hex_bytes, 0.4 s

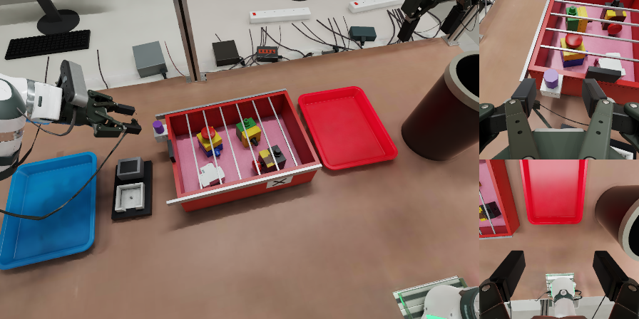R 391 359 499, 5 100 -6, 98 -4 20, 83. L -292 565 435, 66 69 31, 43 0 -91, 56. Camera 790, -1 88 48, 100 1 0

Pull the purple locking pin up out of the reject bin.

8008008008008008000007EF7E796D7208B98C2541
